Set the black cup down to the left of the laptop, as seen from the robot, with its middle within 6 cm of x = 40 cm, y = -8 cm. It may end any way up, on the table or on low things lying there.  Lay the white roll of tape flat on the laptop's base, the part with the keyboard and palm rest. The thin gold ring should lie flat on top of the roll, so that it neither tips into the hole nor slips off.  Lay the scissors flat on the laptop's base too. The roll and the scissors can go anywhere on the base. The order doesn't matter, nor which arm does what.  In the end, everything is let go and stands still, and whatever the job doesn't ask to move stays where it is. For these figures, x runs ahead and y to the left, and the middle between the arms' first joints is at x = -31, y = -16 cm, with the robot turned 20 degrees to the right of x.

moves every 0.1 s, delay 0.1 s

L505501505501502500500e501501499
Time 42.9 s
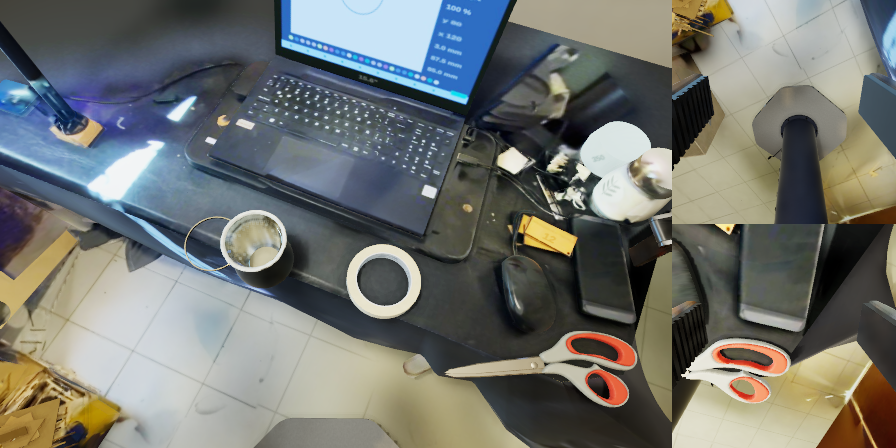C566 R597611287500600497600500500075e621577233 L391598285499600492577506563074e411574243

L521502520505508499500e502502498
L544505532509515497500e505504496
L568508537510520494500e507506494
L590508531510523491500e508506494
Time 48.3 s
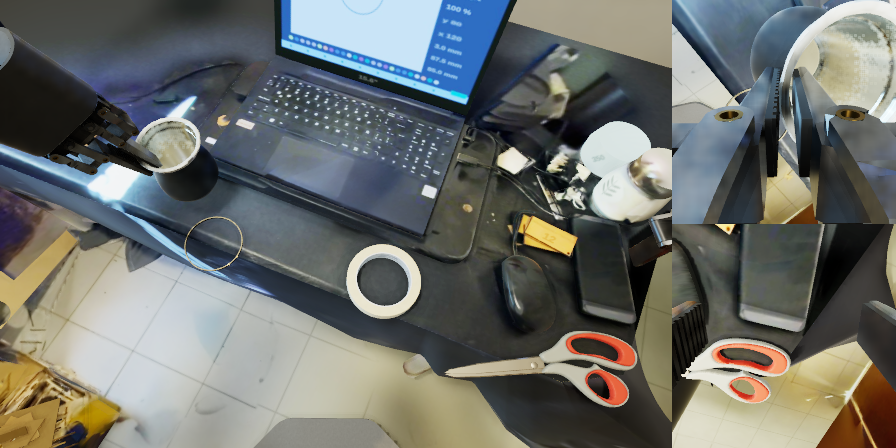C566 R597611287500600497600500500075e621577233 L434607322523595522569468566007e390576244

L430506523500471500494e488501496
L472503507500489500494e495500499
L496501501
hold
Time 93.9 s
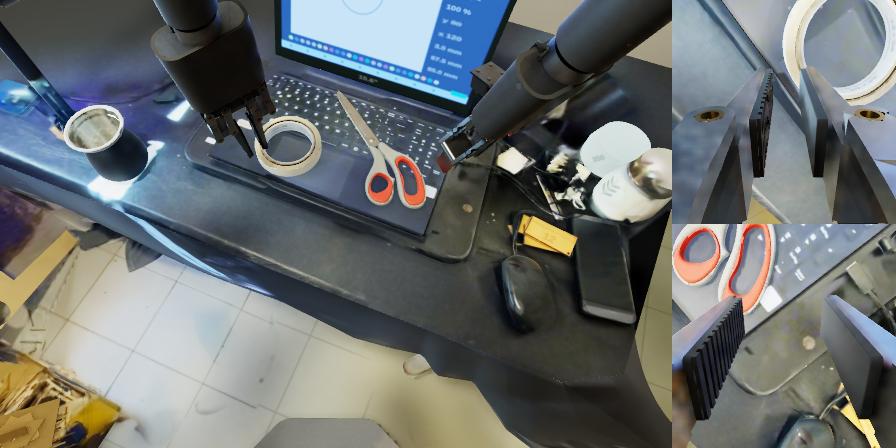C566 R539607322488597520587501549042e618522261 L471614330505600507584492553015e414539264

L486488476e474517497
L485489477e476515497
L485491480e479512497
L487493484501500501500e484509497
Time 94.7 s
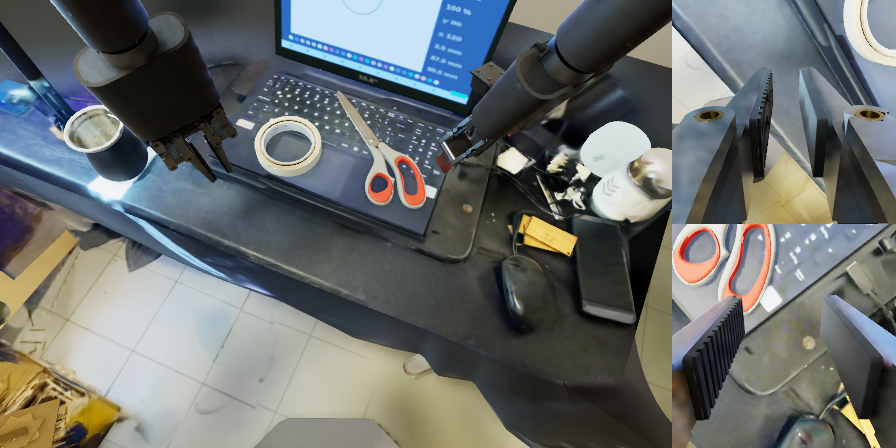C566 R539607322488597520587501549042e618522261 L462606316504600508585492553015e399549262

hold
hold
hold
hold
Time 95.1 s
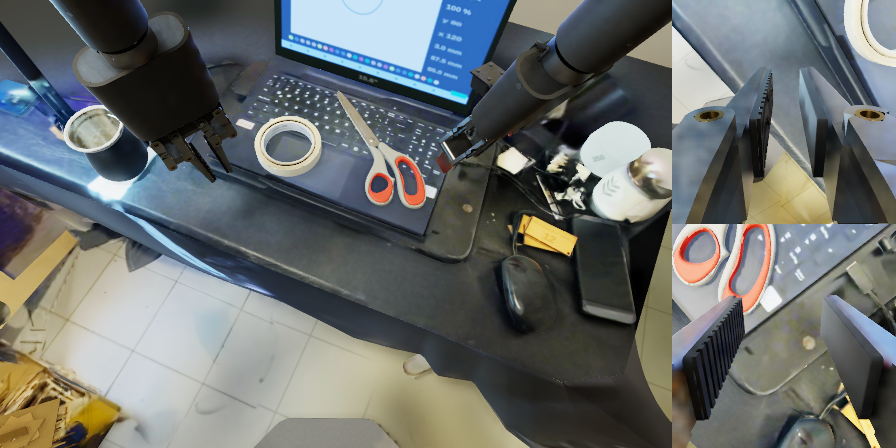C566 R539607322488597520587501549042e618522261 L462606316504600508585492553015e399549262

hold
hold
hold
hold
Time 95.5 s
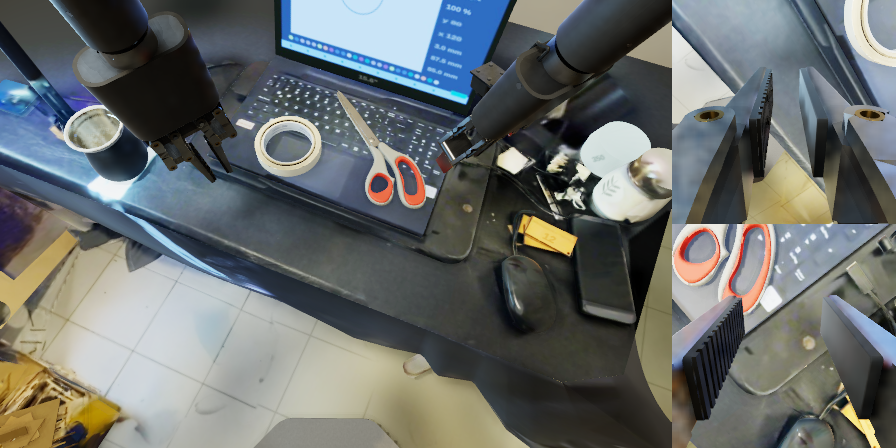C566 R539607322488597520587501549042e618522261 L462606316504600508585492553015e399549262

hold
hold
hold
hold
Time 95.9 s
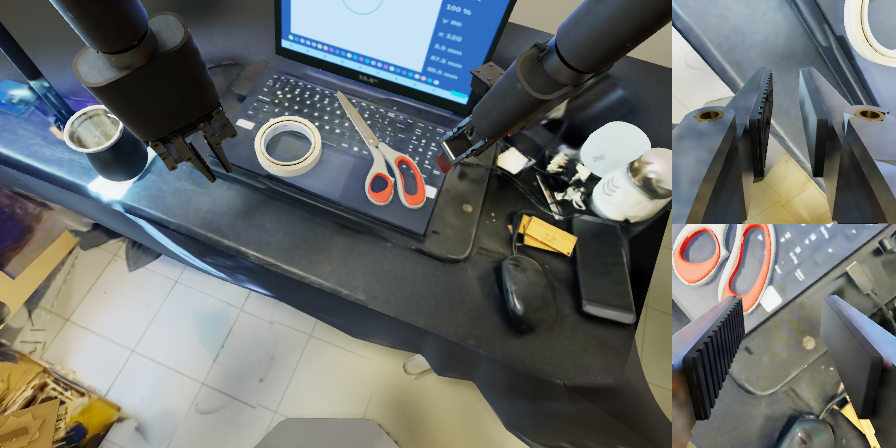C566 R539607322488597520587501549042e618522261 L462606316504600508585492553015e399549262

done
